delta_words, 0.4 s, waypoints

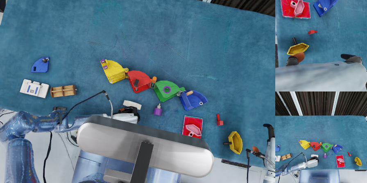R 435 896 -1, -18 85 50, 24 -46 86, 82, tips 0 84 130, -8 154 136, -13 79 74, -29 85 66, -47 88 59. L -31 1089 121, 16 82 55, 95 1 -30, 27, tips -2 101 113, 15 128 134, 23 76 92, 36 81 76, 55 87 71. Camera 1103, 0 98 18, 100 0 0

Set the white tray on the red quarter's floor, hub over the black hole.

R right 0 open 7t500501499i500500500l500500500 L right 1 down 4 away 1 tipaway 0 open 7t500500500i500499500
